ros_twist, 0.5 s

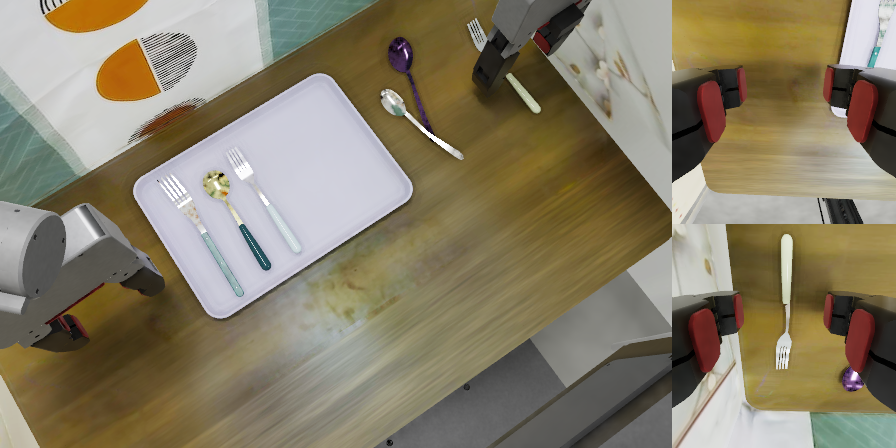R 487 -408 48, 0 0 -100, -1 100 0, 106. L 493 318 108, 0 0 -100, 0 -100 0, 106. Camera 222 128 1032, 20 -14 -97, -56 -83 0

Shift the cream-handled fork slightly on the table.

right_twist: {linear: {x: -0.001, y: 0.007, z: -0.027}, angular: {x: 0.00, y: 0.00, z: 0.03}}
right_gripper: {position: 0.070}
left_twist: {linear: {x: 0.000, y: 0.000, z: 0.000}, angular: {x: 0.00, y: 0.00, z: 0.00}}
left_gripper: {position: 0.106}
